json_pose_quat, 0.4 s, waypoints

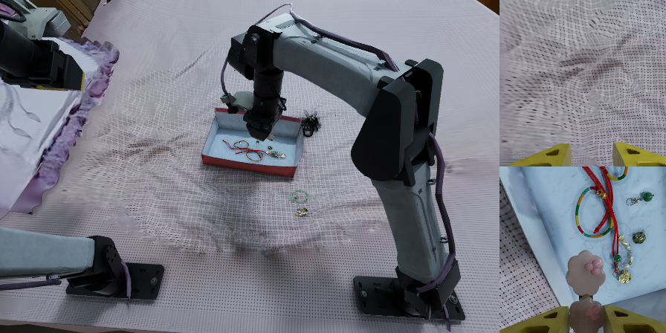R 340 -4 132, 6 5 -100, 92 -40 3, 17. L 278 361 310, 49 2 -87, 1 -100 -2, 22. Camera -69 -5 548, 59 6 -81, 6 -100 -3
{"right": {"position": [0.340, -0.004, 0.132], "rotation": [0.006, -0.836, -0.547, -0.039], "gripper": 0.017}, "left": {"position": [0.278, 0.361, 0.310], "rotation": [0.009, -0.968, -0.002, -0.251], "gripper": 0.022}}

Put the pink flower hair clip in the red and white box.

{"right": {"position": [0.370, -0.010, 0.088], "rotation": [0.001, -0.824, -0.567, -0.012], "gripper": 0.000}, "left": {"position": [0.278, 0.360, 0.310], "rotation": [0.008, -0.968, -0.002, -0.250], "gripper": 0.023}}
